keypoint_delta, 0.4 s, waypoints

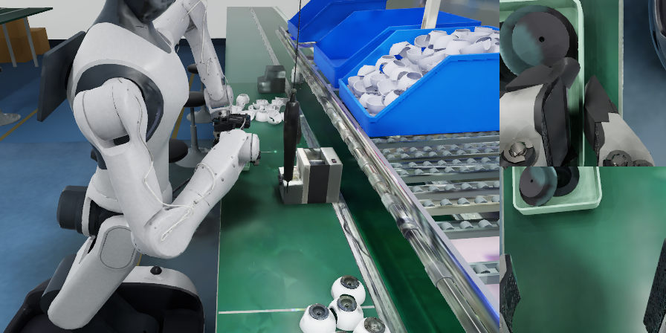R -17 576 1157, 5 53 85, 100 0 -6, 71. L -82 648 1283, 15 75 -64, -99 16 -5, 2. Camera 680, 0 47 88, 100 0 0

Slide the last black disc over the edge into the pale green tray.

R500500500496500501505500500 L504507501504499500495501499
